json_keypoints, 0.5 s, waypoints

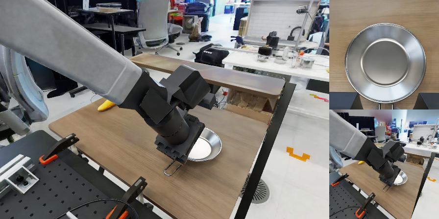R 466 -141 37, 57 1 -82, -1 -100 -1, 20. Camera 192 -316 394, 66 52 -54, 61 -79 -1
{"arm": {"points": [398.3, -142.1, 135.9, 466.4, -121.3, 37.2, 465.9, -161.7, 36.7]}}

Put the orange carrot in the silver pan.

{"arm": {"points": [394.5, -143.2, 124.3, 461.9, -108.5, 25.3, 461.6, -176.2, 24.6]}}
